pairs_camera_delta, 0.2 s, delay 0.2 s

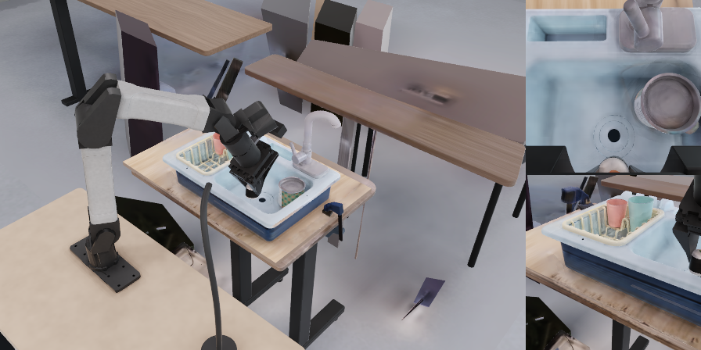R -25 34 1282, 36 46 81, 73 41 -55, 28. Camera 881, 0 -80 -60

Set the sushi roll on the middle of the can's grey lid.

position x=+57 y=-51 z=-29 rotation rx=+1.2 ry=+0.3 rz=-1.0 grip=-20
